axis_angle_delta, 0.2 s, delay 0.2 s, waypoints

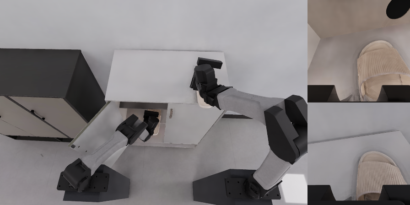R 450 -137 32, 85 -1 -52, -8 -99 -11, 24. L 439 116 -454, 84 8 -53, -3 -98 -20, 21. Camera -33 37 736, 46 3 -89, 4 -100 -1

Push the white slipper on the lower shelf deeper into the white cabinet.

right position: 0.6 0.1 0.3; rotation: -0.04 0.74 0.67 1.2; gripper: 0.0
left position: -4.6 -2.3 2.7; rotation: -0.99 0.16 -0.02 4.4; gripper: 2.7
